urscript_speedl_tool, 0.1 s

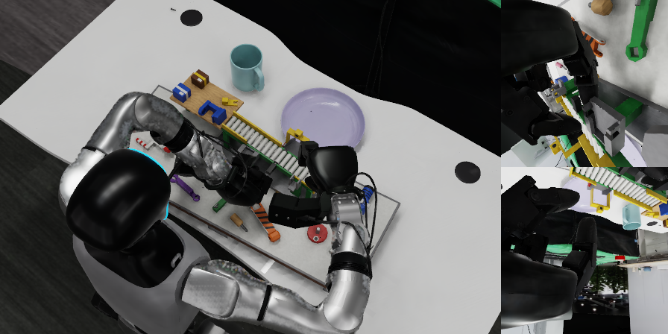R 107 1129 649, -27 87 42, -30 -49 82, 20, tips -9 71 130, -7 100 128, -48 45 62. L 10 1262 747, 58 21 79, -16 -92 36, 20, tips 6 -77 129, 6 -102 130, -40 -46 63. Camera 1383, 0 86 50, 100 0 0

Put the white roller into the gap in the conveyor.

speedl(in_tool([0.000, 0.000, 0.000, 0.00, 0.00, 0.00]), a=5) # right
rq_move(191) # right
set_thumb([0.000, 0.000, 0.000]) # right
set_index([0.000, 0.000, 0.000]) # right
set_middle([0.000, 0.000, 0.000]) # right
speedl(in_tool([-0.036, 0.067, -0.016, 0.20, 0.21, -0.66]), a=5) # left
rq_move(194) # left
set_thumb([0.000, 0.000, 0.000]) # left
set_index([0.000, 0.000, 0.000]) # left
set_middle([0.000, 0.000, 0.000]) # left
